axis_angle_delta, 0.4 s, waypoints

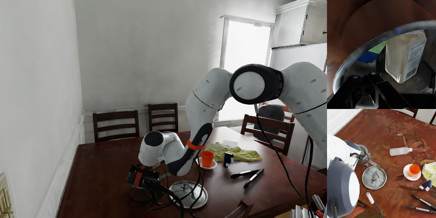R 703 47 58, 43 -23 -87, 80 54 26, 62. Camera 182 574 601, 59 -78 -22, -79 -61 3

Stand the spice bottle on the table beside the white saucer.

position: 1.1 0.0 -1.6; rotation: 0.77 -0.53 0.34 1.6; gripper: 5.8
